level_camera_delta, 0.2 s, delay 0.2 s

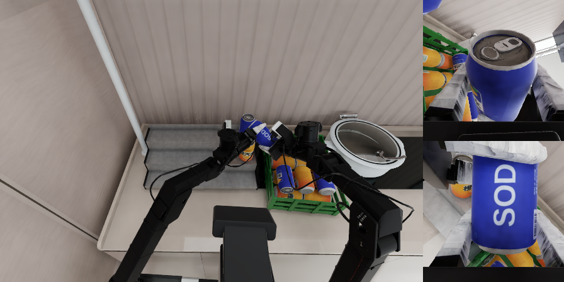R 209 546 490, -49 46 74, 70 -30 65, 66. L 178 524 521, 74 -2 67, 22 -94 -27, 66. Camera 843, 0 75 67, 100 1 0

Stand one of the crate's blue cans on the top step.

R500500500500500500460 L501502499500500500459
